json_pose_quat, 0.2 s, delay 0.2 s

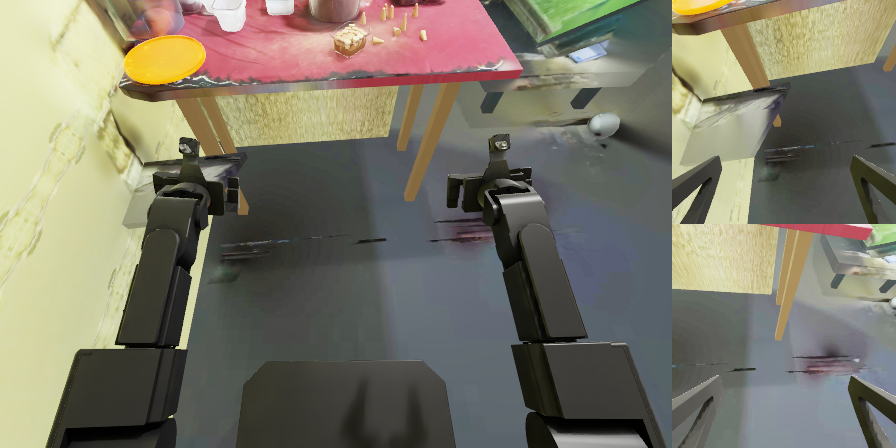R 599 -270 28, 82 -8 -56, 0 -99 14, 100. L 597 287 28, 82 12 -56, 2 -98 -17, 99. Base. Camera 218 24 521, 49 0 -87, -1 -100 0
{"right": {"position": [0.599, -0.270, 0.028], "rotation": [0.064, 0.884, 0.032, 0.462], "gripper": 0.100}, "left": {"position": [0.597, 0.287, 0.028], "rotation": [0.082, -0.883, 0.030, -0.462], "gripper": 0.099}, "base": [0.000, 0.000, 0.000]}

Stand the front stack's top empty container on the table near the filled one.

{"right": {"position": [0.599, -0.270, 0.039], "gripper": 0.099}, "left": {"position": [0.597, 0.287, 0.040], "rotation": [0.082, -0.883, 0.030, -0.461]}}
